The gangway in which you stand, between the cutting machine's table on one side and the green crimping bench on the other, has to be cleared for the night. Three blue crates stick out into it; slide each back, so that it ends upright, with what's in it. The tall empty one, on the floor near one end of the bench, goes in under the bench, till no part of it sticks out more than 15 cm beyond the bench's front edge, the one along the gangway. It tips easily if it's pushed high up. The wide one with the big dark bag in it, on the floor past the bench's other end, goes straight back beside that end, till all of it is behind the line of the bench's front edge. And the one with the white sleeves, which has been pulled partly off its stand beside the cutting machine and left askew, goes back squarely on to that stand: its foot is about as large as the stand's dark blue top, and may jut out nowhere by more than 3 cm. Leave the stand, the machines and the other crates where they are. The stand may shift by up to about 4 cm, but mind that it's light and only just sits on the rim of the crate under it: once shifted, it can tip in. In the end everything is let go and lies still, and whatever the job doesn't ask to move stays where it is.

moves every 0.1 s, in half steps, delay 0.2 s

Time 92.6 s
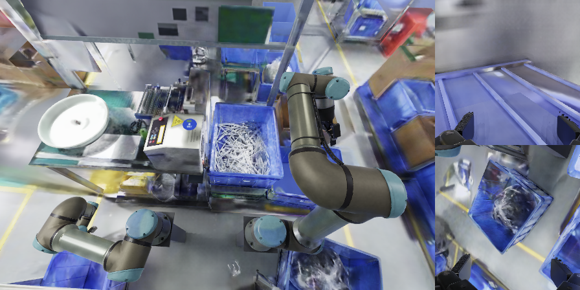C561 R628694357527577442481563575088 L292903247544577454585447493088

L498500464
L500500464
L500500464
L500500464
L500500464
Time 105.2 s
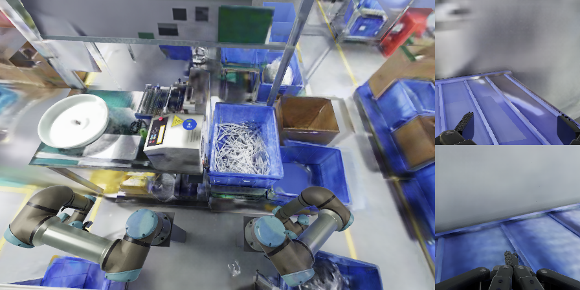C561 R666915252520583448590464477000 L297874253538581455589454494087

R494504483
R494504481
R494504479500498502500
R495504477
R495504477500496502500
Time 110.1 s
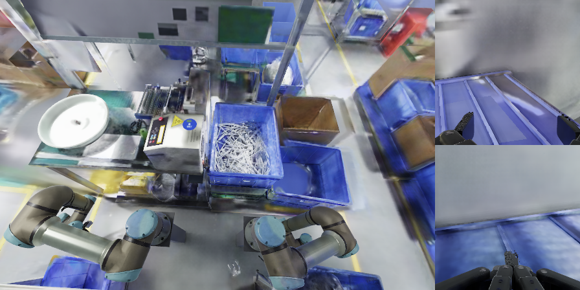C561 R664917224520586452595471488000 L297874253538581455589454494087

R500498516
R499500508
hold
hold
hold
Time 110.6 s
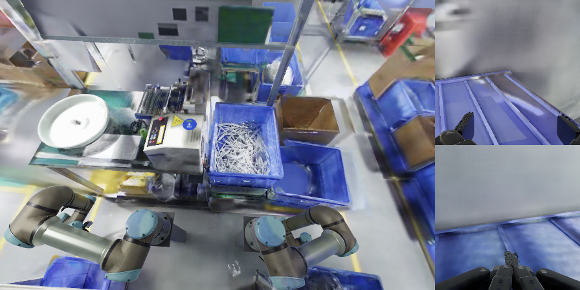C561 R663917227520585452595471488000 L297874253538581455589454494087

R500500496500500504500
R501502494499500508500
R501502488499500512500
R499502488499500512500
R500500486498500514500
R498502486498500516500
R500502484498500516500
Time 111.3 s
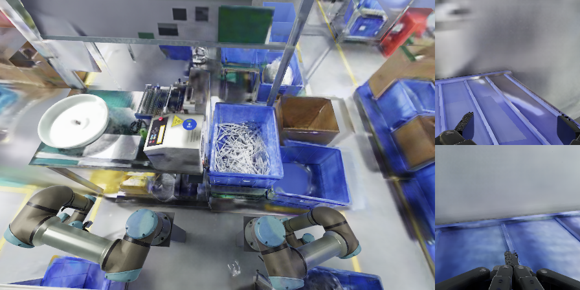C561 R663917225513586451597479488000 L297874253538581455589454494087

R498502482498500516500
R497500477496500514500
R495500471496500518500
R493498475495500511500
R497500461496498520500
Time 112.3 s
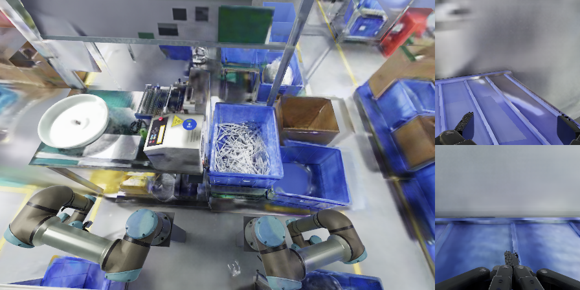C561 R663918220498586450599496489000 L297874253538581455589454494087

R497498461497498512500
R500500500500500500500
R500500500
R499500526
R500500520
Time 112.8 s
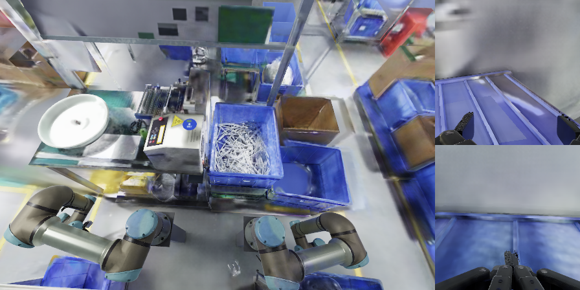C561 R663918217494586449600502490000 L297874253538581455589454494087

R497500508
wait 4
R498500498
R499502492498500502500
R499502488
R498504484496498503500
R494506481495498505500
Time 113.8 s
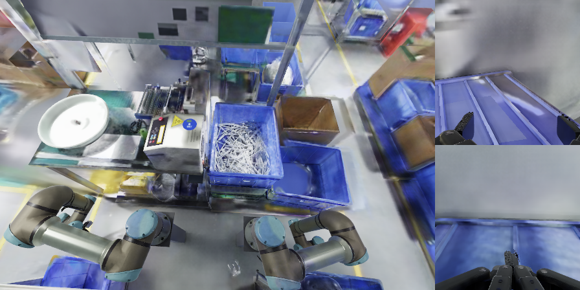C561 R663918219495586449599500490000 L297874253538581455589454494087

R494506479495498507500
R495506477495500505500
R493506477
R493504475496500503500
R494504465496500503500
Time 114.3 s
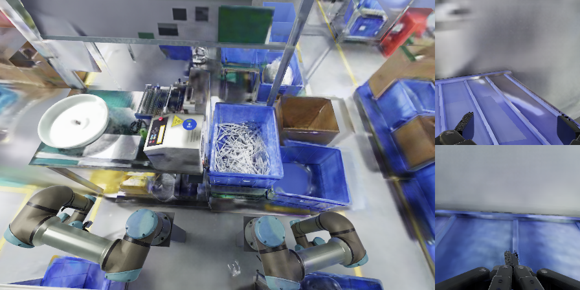C561 R663919216492584446600503491000 L297874253538581455589454494087

R495506461494498503500
R490502465494498503500
R494504451494498503500
R488502468
R492502449494498503500
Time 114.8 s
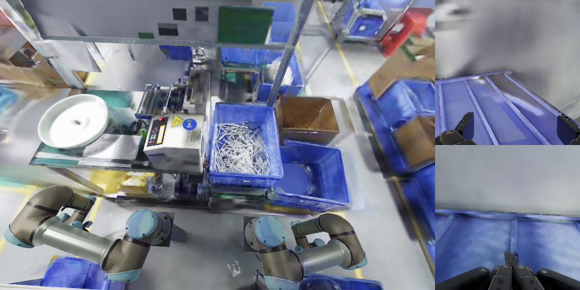C561 R663919214492583445600504492000 L297874253538581455589454494087

R491500473
R492502467
R493502473
R494504465
R491502471
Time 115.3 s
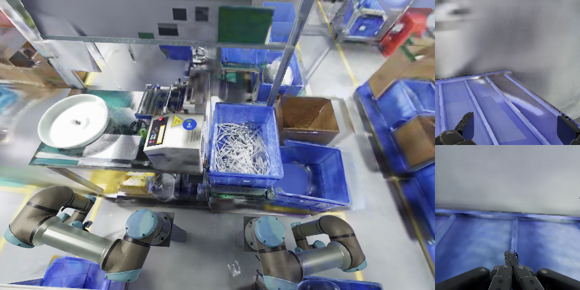C561 R663919208491582444600505492000 L297874253538581455589454494087

R497504457
R493502473
R493500475
R496502469500498500500
R494500465
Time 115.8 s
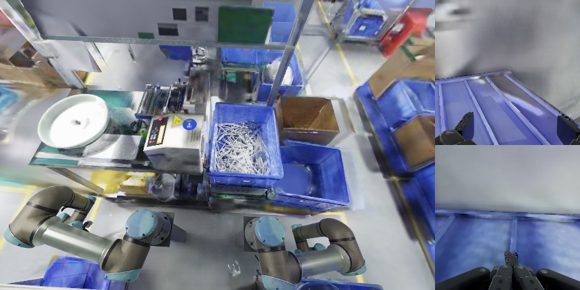C561 R663920204491582444600505492000 L297874253538581455589454494087

R493502459
R491502471
R495502459
R495500473
R497502457
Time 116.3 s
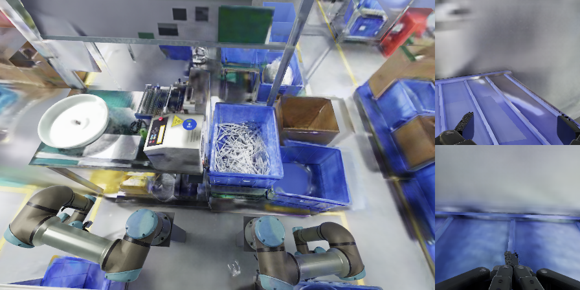C561 R663920201492583444600505493000 L297874253538581455589454494087

R493500475
R496502469498498500500
R497502459
R491502471
R497502459
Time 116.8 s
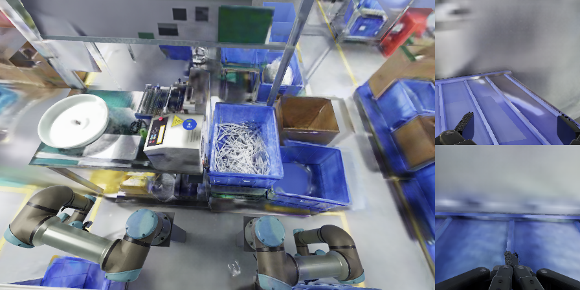C561 R662920197492583444600506494000 L297874253538581455589454494087

R500500500500500500500
R500500500
R497500526
R500498516
R501500506
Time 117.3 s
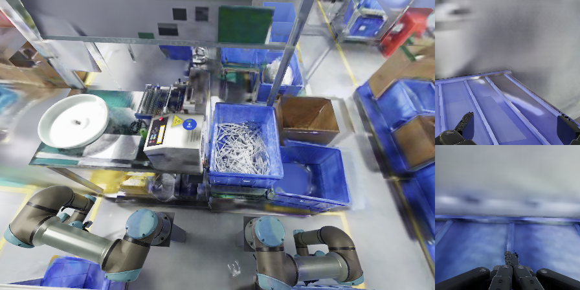C561 R662921195493583444600505495000 L297874253538581455589454494087

hold
hold
hold
hold
R499500496
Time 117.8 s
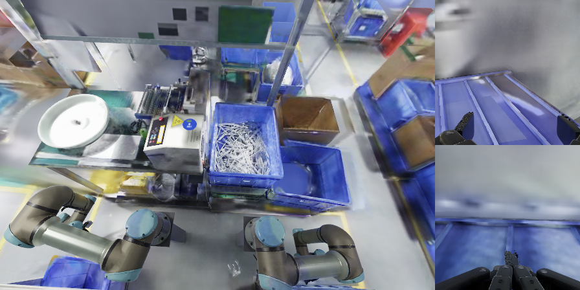C561 R663920196493583444600505495000 L297874253538581455589454494087

R499500492
R499502488
R502502486
R500502486
R498500486
R498502486
R500502484
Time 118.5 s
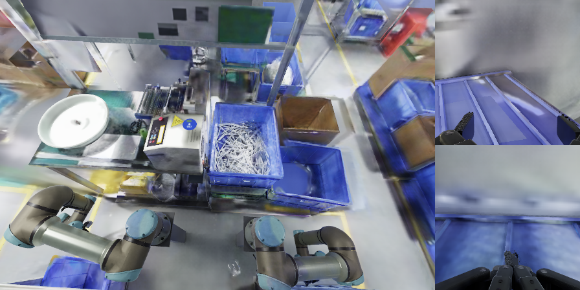C561 R663921194493583444600505495000 L297874253538581455589454494087

R500500482
R496496479
R503498474
R500500500500500500500
R500500500
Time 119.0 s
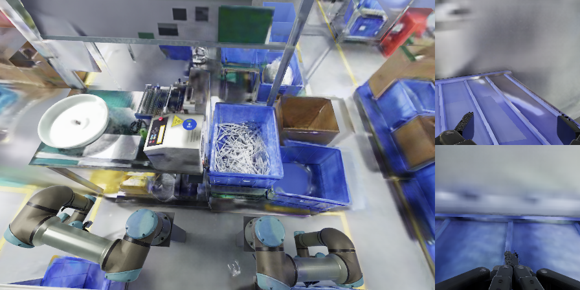C561 R663921192493583445600505495000 L297874253538581455589454494087

R496502516
R501500506
hold
hold
hold
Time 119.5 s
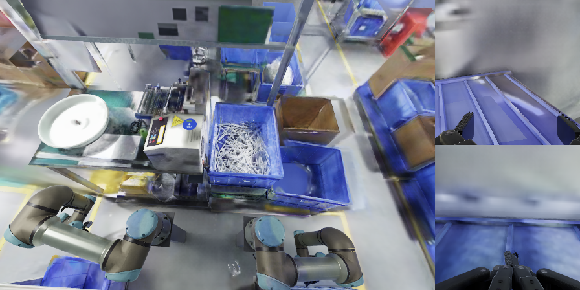C561 R663921193493583445600505495000 L297874253538581455589454494087

R500500496
R501500490
R502502482
R500502480
R500504480
R499500478
R504502470
R501498474
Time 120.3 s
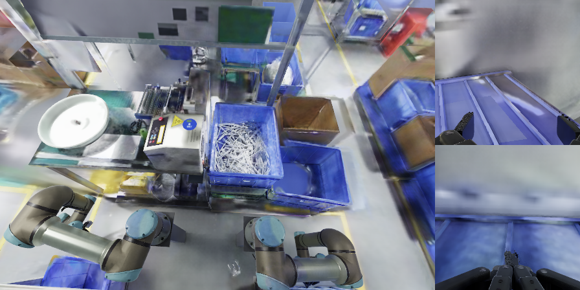C561 R663922190493583445600506495000 L297874253538581455589454494087

R502498466
R499496474
R506498466
R500498484
R506496468
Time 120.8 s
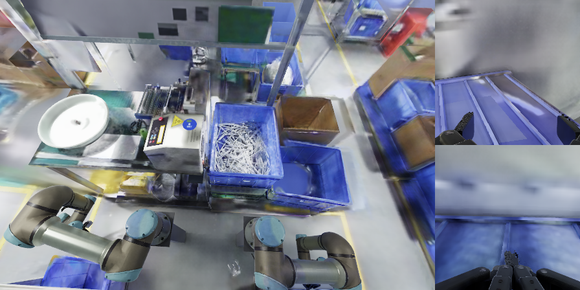C561 R663922187493583445600506495000 L297874253538581455589454494087

R504498470
R500500500
R500500500500500500500
R496500514
R501500504
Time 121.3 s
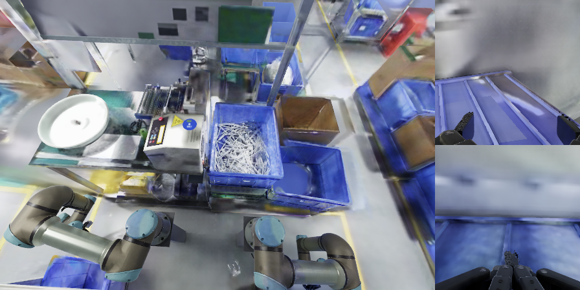C561 R663922186492584446600506495000 L297874253538581455589454494087

hold
hold
hold
hold
R500500498
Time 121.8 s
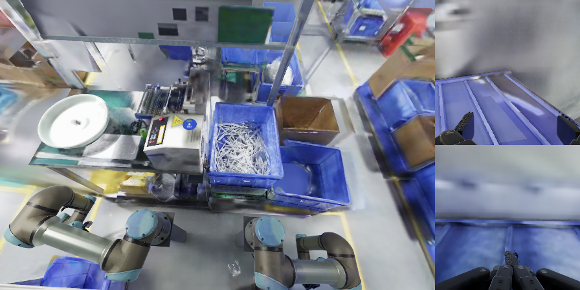C561 R663922186492583445600506495000 L297874253538581455589454494087

R500498496
R501498494
R501498494
R503498494
R503498494
R503498492
R503498492
R503496492
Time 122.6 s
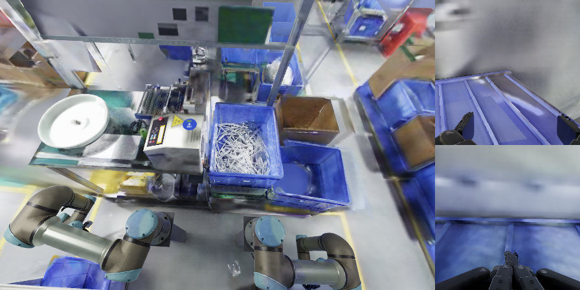C561 R663922185492583445600506495000 L297874253538581455589454494087

R503496494
R503496492
R503496490
R503496488
R504494486
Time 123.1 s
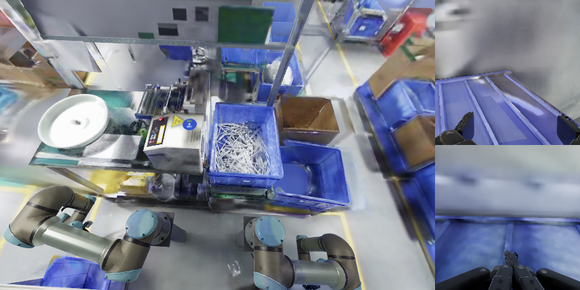C561 R663922184492584446600506496000 L297874253538581455589454494087

R500500500500500500500
R500500500
R496498514
R500500520
R500500518
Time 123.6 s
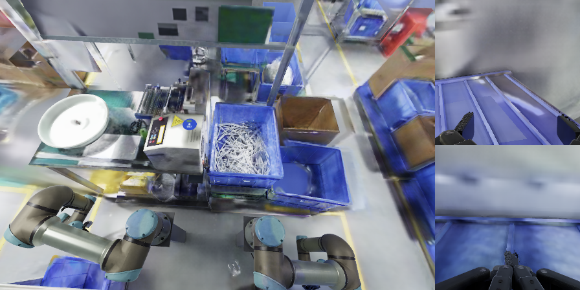C561 R662922184492584446600507496000 L297874253538581455589454494087

R503500508
hold
hold
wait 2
R503490510500500500540
R504478521500500500540
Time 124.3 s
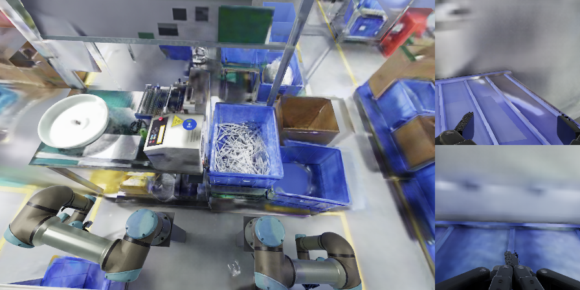C561 R662922187492584446600507496000 L297874253538581455589454494087

R501458538500500500540
R500446546500500500540
R496426552500500500540
R494414548500500500540
R488402547500500500535
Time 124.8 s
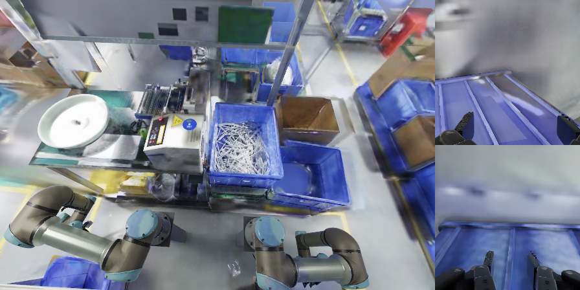C561 R662914193492584446600507496046 L297874253538581455589454494087

R488402545500500500522
R486402545500500500510
R489404543
R488404545
R488402545
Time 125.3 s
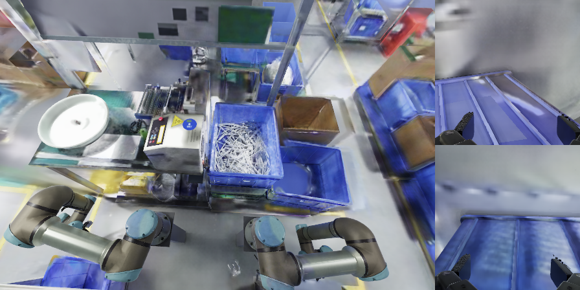C561 R659893204492584446600507496088 L297874253538581455589454494087

R486402545
R487402543
R493440527
R497474512
hold
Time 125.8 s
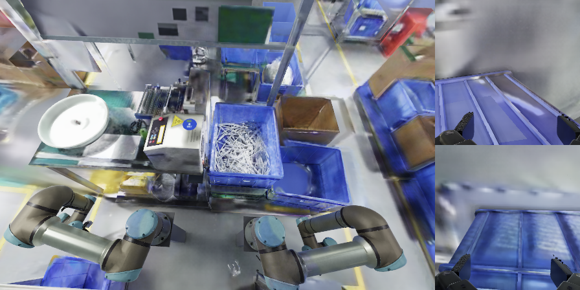C561 R656871214492584446600507496088 L297874253538581455589454494087

hold
hold
hold
hold
hold
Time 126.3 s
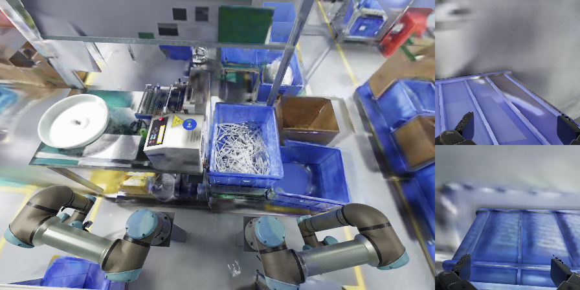C561 R656869214492584446600507496088 L297874253538581455589454494087

hold
hold
hold
hold
hold
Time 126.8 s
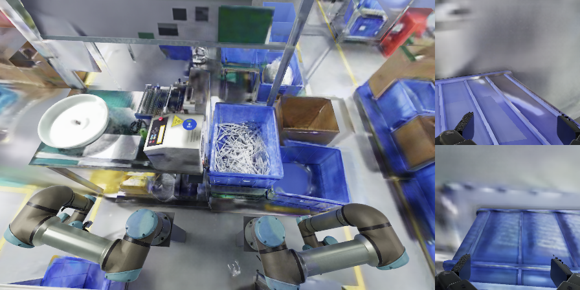C561 R656870214492584446600507496088 L297874253538581455589454494087

hold
hold
hold
hold
hold
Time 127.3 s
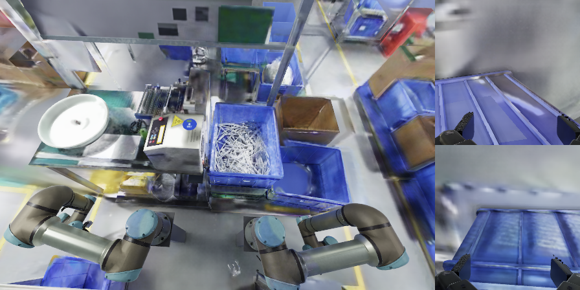C561 R656870214492584446600507496088 L297874253538581455589454494087

done
